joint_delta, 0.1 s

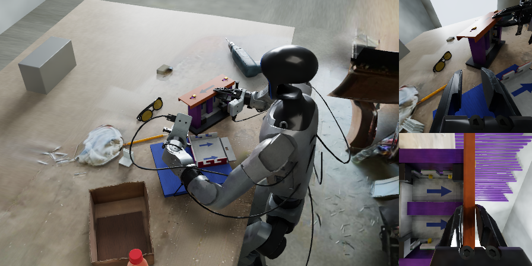R joints -28 -88 76 -29 3 30 -58, 298 -245 138, 100 9 0, 0 0 100, 16. L joints -48 42 -39 8 -33 2 -41, 340 -21 138, 28 -94 -22, -94 -22 -26, 24. Camera -112 938 1047, 28 -70 -66, -93 -38 0

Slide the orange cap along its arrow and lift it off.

R501495500499499494498484 L500500500500500500500499
